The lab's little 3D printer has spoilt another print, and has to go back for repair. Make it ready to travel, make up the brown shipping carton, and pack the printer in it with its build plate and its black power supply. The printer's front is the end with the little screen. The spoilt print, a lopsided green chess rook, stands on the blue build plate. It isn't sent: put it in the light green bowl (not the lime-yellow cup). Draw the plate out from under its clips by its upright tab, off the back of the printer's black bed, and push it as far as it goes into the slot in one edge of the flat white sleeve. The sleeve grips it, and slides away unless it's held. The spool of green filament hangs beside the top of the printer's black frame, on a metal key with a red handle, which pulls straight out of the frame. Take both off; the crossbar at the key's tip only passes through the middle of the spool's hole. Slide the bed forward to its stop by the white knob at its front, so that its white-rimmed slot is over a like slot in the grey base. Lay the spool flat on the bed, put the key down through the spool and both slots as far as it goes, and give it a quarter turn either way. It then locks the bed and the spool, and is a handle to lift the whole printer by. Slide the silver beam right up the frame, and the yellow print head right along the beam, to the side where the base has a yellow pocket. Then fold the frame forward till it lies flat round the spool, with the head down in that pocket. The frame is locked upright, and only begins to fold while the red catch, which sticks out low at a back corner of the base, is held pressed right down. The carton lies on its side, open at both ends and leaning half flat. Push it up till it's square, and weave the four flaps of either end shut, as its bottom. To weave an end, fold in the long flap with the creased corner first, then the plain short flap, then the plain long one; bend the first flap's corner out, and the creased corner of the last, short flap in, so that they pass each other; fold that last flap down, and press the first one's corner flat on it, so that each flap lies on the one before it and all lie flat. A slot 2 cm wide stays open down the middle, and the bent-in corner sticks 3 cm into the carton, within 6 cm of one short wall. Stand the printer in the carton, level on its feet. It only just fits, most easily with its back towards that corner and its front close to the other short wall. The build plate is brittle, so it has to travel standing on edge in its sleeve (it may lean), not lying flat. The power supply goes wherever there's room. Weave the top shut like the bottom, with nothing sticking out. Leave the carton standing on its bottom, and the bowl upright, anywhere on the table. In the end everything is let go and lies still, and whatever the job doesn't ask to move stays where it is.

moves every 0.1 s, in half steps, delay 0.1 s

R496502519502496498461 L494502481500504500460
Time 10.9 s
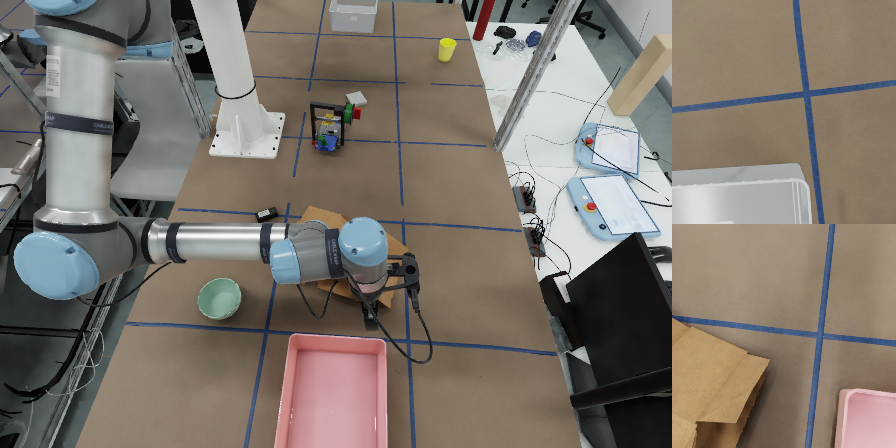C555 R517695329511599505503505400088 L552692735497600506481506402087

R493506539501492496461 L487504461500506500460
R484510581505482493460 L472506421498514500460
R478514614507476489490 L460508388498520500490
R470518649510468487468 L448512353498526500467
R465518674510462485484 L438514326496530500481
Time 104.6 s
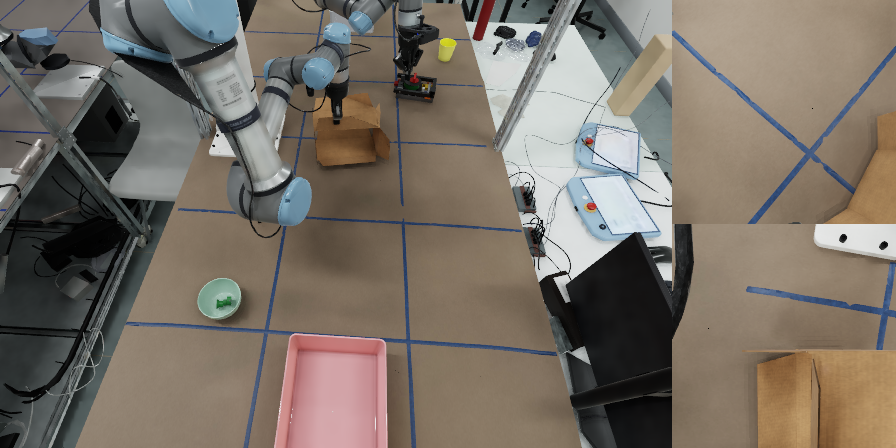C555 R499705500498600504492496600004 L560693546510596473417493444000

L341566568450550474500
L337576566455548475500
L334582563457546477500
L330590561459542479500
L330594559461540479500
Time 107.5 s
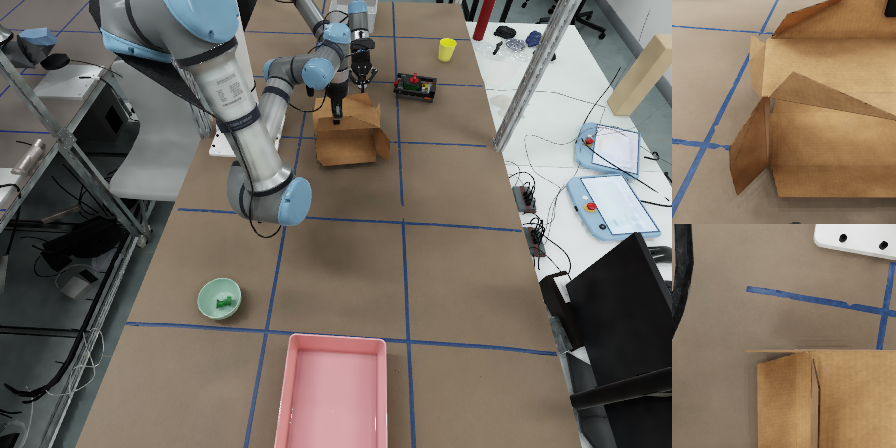C555 R499704500498600504492496600004 L531719559507571430400500490000

L628480424
L597486424
L571490423
L534496429
L504502435
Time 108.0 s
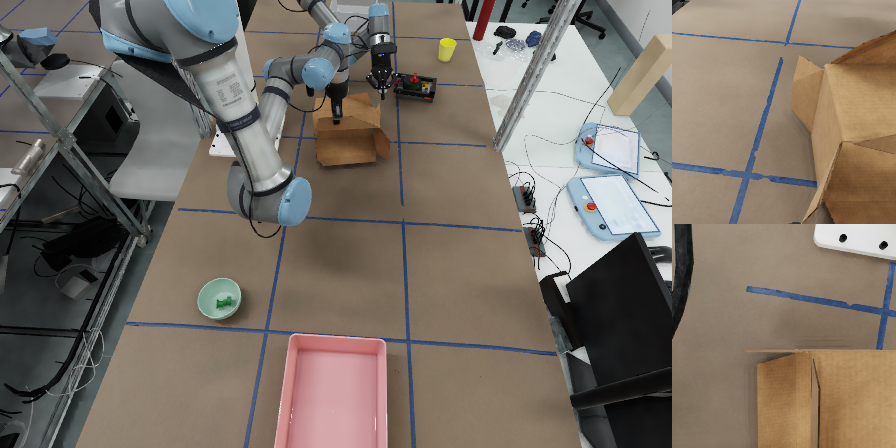C555 R499704500498600504492496600004 L547717548507571430400500490000

L481504456
L463508474
L455508491
L450504504
L447508509
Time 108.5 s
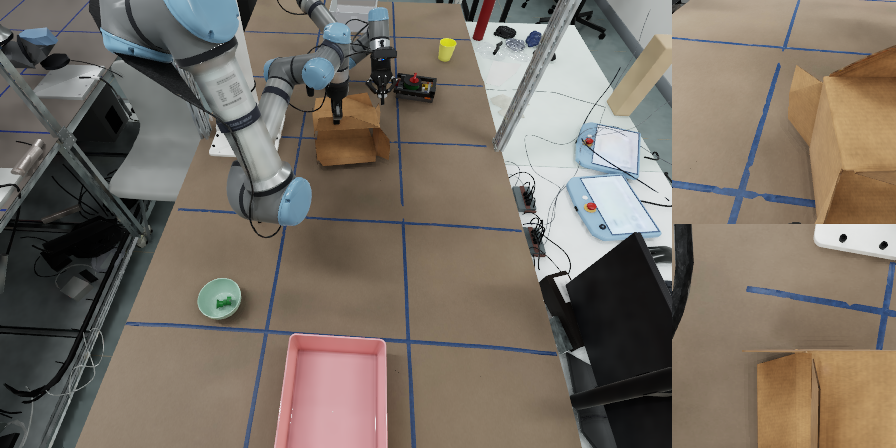C555 R499704500498600504492496600004 L543718544507571430400500490000

L446510507
L449516498
L452522490
L461526481
L471530475
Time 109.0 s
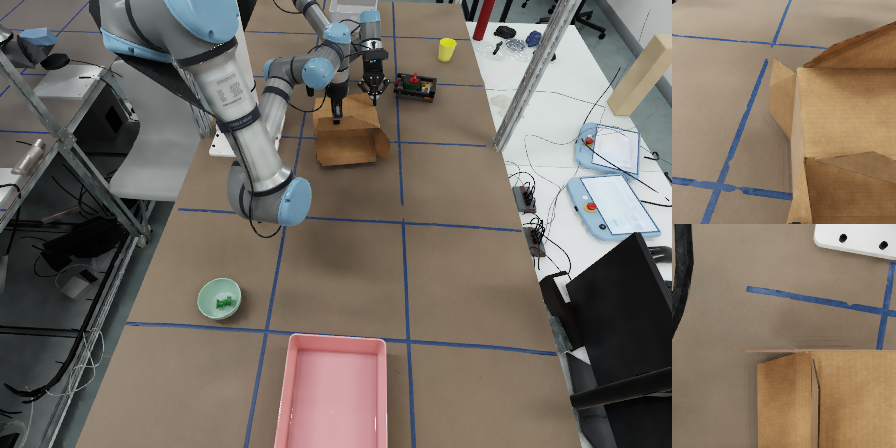C555 R499704500498600504492496600004 L536720544507571430400500490000

L481524478
L488516483
L487488492
L484464500
L477432509
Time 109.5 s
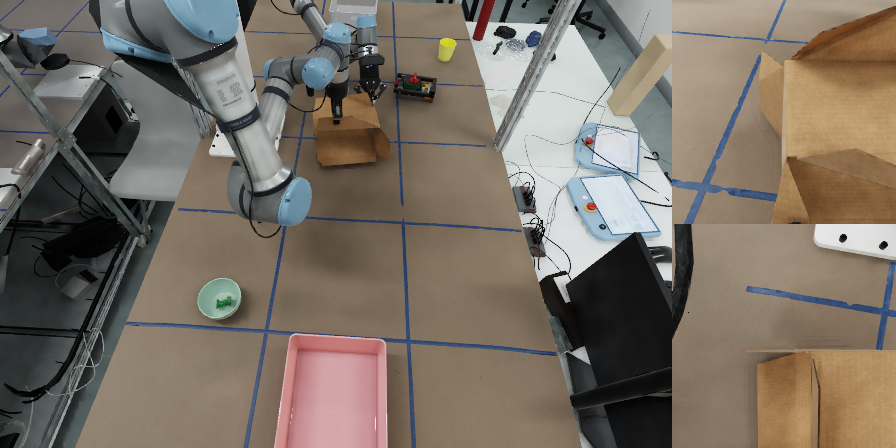C555 R499704500498600504492496600004 L533722541507571430400500490000

L472410518
L472402518
L474402515
L476420499
L478440485
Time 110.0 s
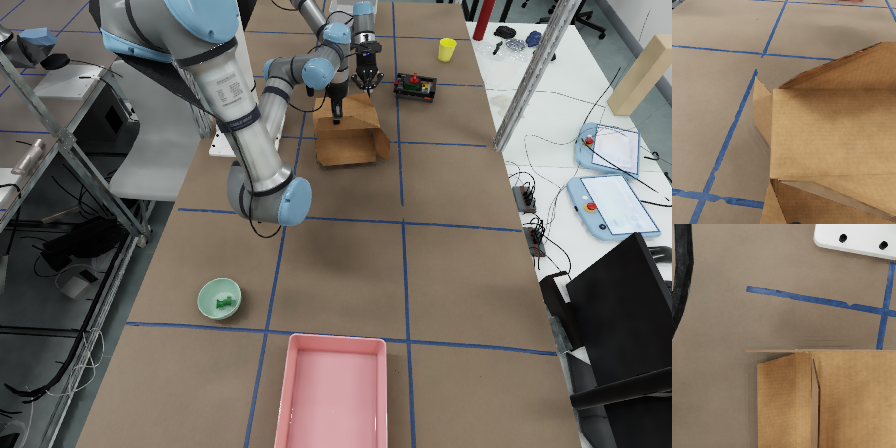C555 R499704500498600504492496600004 L530710543507571430400500490000

L480454470
L483464462
L482474454
L482482450
L485488462
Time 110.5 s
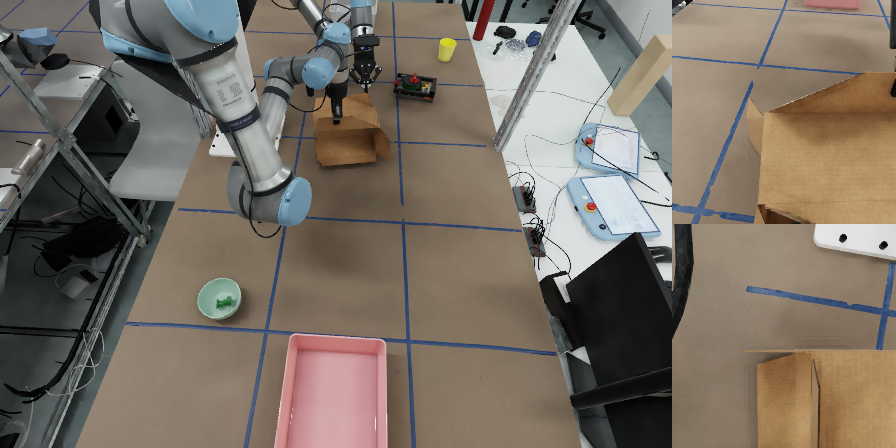C555 R499704500498600504492496600004 L527704539507571430400500490000

L488492471
L492494483
L495494489
L497494492
L497494494
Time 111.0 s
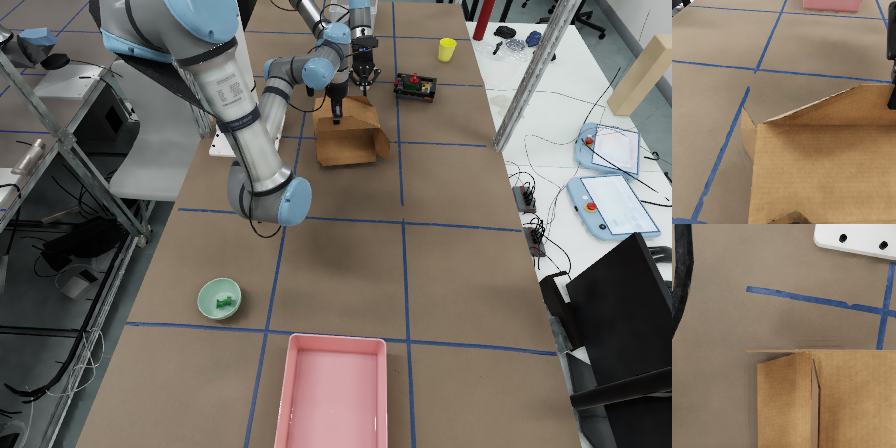C555 R499704500498600504492496600004 L526704536507571430400500490000

L500496498
hold
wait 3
L485496510
L472492518
L436486522
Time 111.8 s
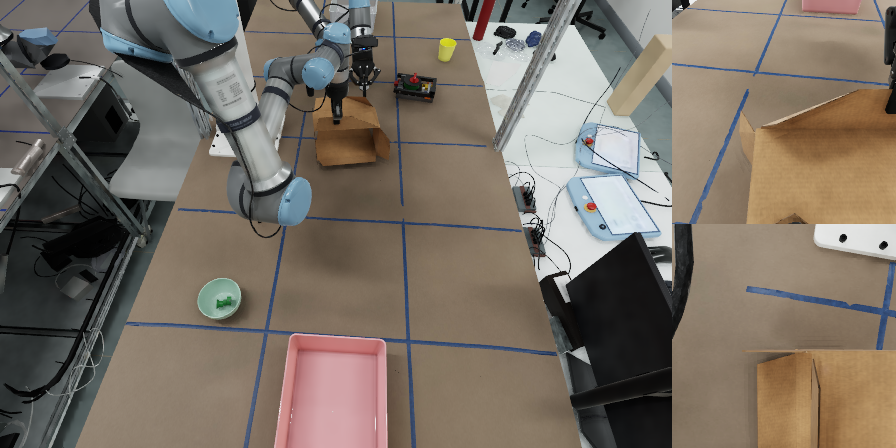C555 R499704500498600504492496600004 L525702536507570429400500491000

L406482524
L386484520
L375488515
L386506506
L399522500
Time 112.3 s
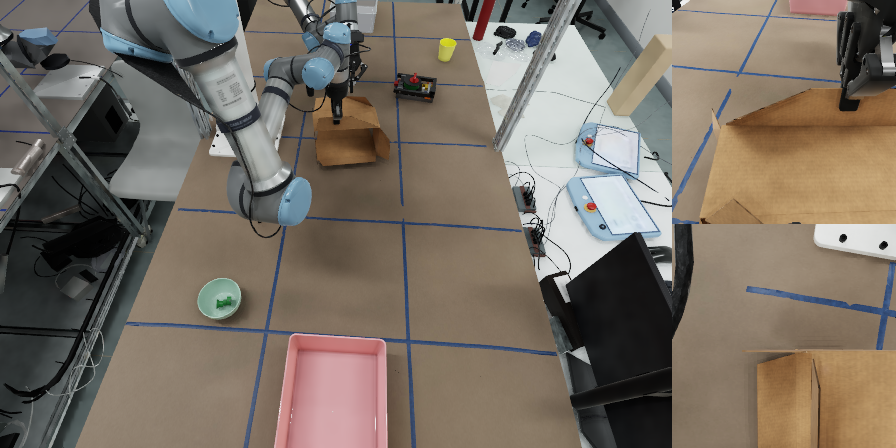C555 R499704500498600504492496600004 L510700538507570429400500491000

L427538499
L452548502
L471560508
L484570514
L493584509
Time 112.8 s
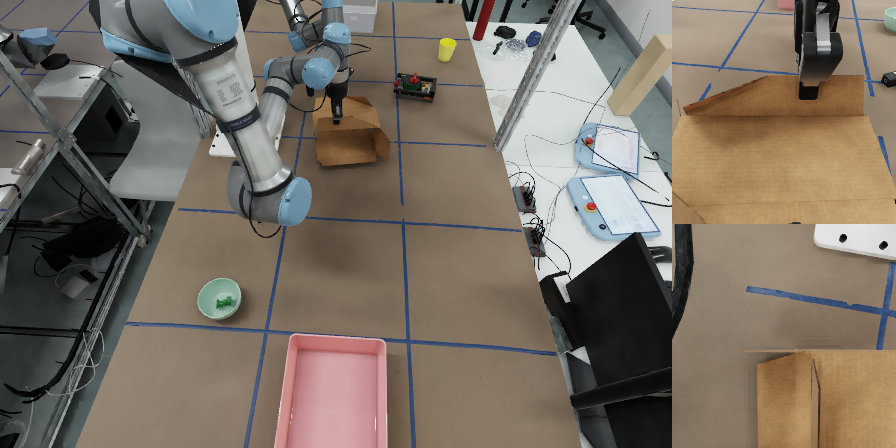C555 R499704500498600504492496600004 L501706538507570429400500491000

L498590502
L502592484
L504588465
L504572453
L506558447
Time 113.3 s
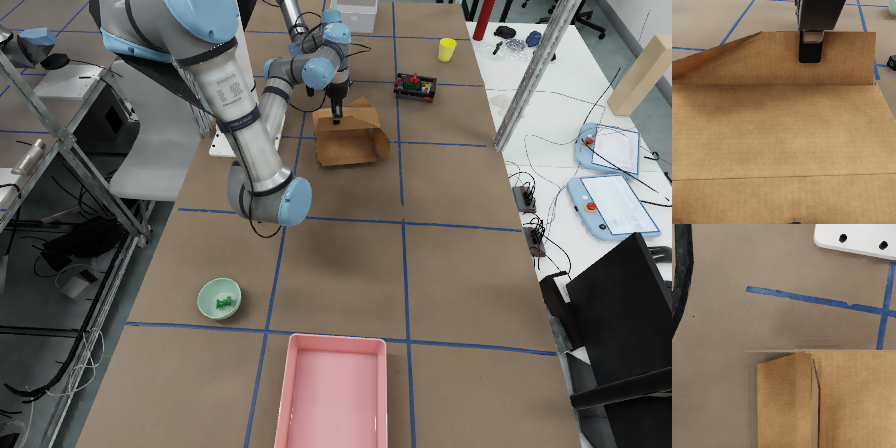C555 R499704500498600504492496600004 L501719536507570429400500491000

L503540459
L503526471
L488516497
L474512521
L448512549
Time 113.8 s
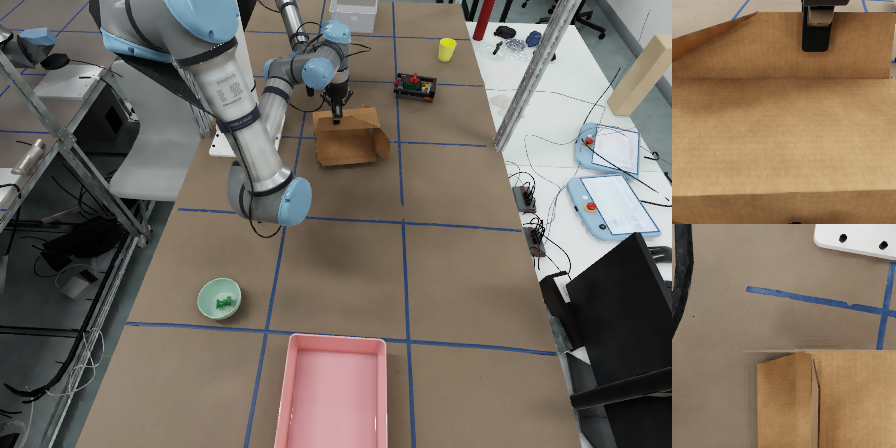C555 R499704500498600504492496600004 L501723532507571429400500491000

L424514572
L399516583
L382518587
L372518574
L366518559
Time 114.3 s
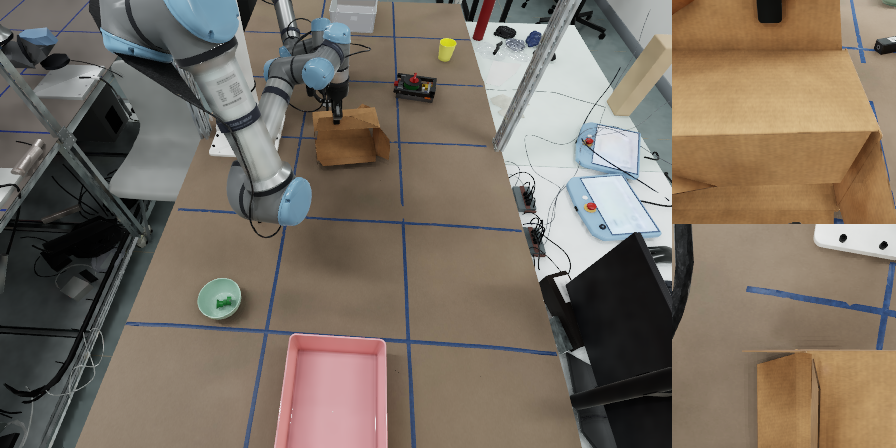C555 R499704500498600504492496600004 L487725543507571429400500491000

L382516526
L401514498
L430510470
L454510451
L479506446
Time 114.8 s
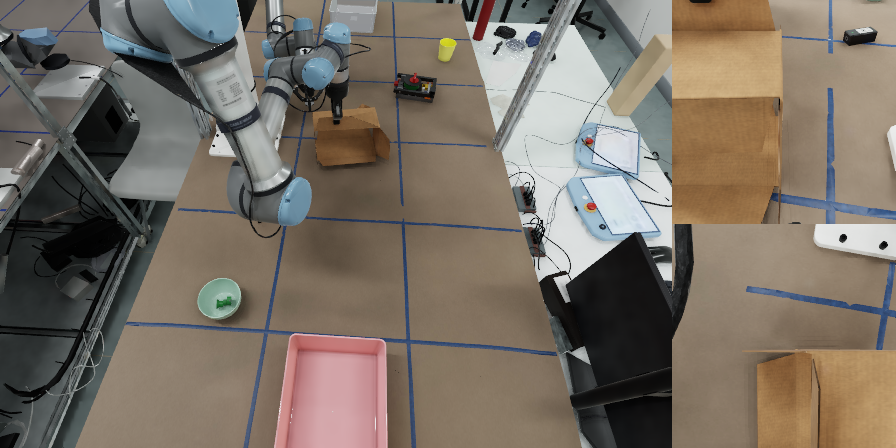C555 R499704500498600504492496600004 L472727544507570429400500491000

L497504444
L520506463
L538504481
L561502490
L576502497
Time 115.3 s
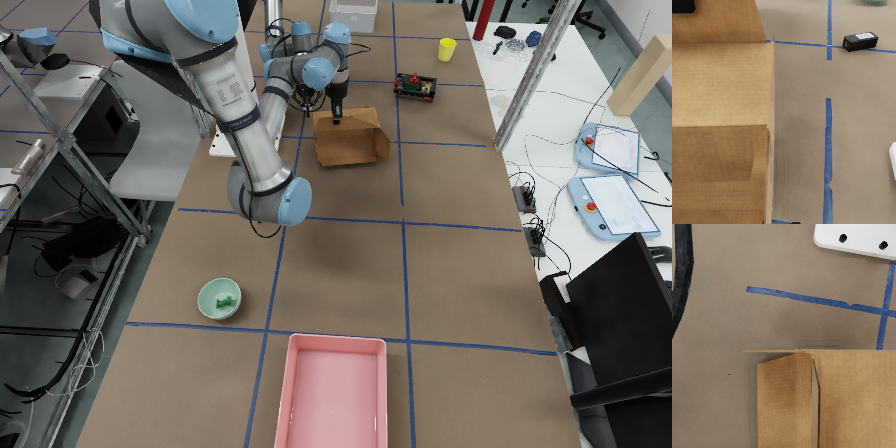C555 R499704500498600504492496600004 L474727537507570429400500491000

L583500484
L585500471
L574500461
L561500452
L542500463
